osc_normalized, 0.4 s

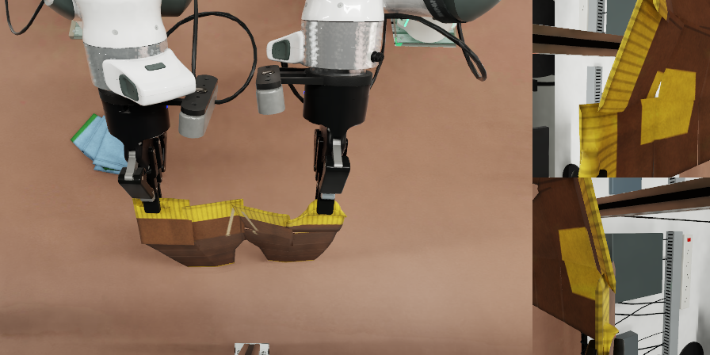R 734 -135 509, 63 -1 -78, 78 -2 63, 12. L 739 103 541, 73 -1 -69, -69 0 -73, 12. Camera 873 28 1040, -32 -1 -95, -2 100 0

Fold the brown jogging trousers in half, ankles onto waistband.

[0.000, 0.000, 0.000, 0.000, 0.000, 0.000, 0.99, -0.006, -0.010, 0.004, -0.002, -0.003, -0.007, 1.00]
